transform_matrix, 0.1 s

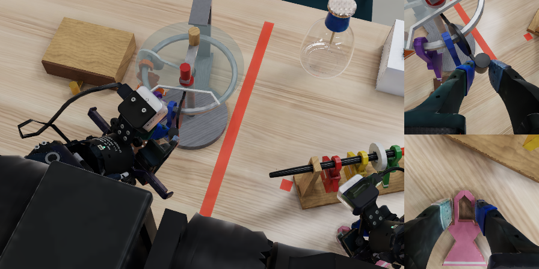R 234 -229 13, 26 35 -90, 81 -59 0, 22. L 246 67 153, 70 -42 -58, -51 -86 1, 16. Camera -49 -77 800, 43 14 -89, 31 -95 0
right matrix: 0.530 0.807 0.259 0.234 0.726 -0.590 0.354 -0.229 0.439 0.001 -0.899 0.013; gripper: 0.022
left matrix: 0.500 -0.510 0.700 0.246 -0.289 -0.860 -0.421 0.067 0.817 0.008 -0.577 0.153; gripper: 0.016

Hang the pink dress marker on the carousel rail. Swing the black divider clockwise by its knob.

right matrix: 0.531 0.807 0.260 0.234 0.726 -0.591 0.353 -0.229 0.438 0.001 -0.899 0.013; gripper: 0.000
left matrix: 0.483 -0.553 0.679 0.246 -0.320 -0.833 -0.451 0.093 0.815 0.000 -0.579 0.153; gripper: 0.000
